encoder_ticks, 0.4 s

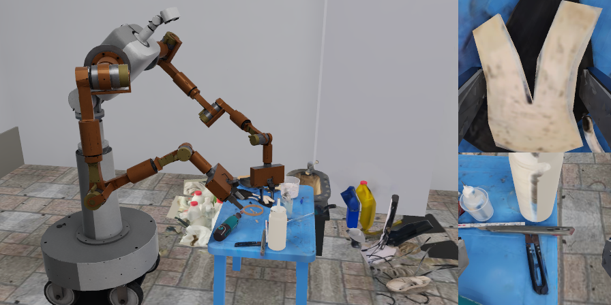R joints 138 -84 -80 -113 -1 71 9, 462 -329 186, 70 0 -71, 1 -100 0, 69. L joints -11 97 -33 -27 -46 67 13, 557 46 24, 2 -13 -99, -86 -50 5, 45. Camera 571 -1777 910, -10 93 -34, 99 10 0
3623,1092,1143,764,2037,2852,2146,69,1923,3151,1673,1739,1527,2809,2192,45

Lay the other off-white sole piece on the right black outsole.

3623,1092,1143,764,2037,2852,2146,70,1919,3154,1672,1751,1520,2809,2199,60
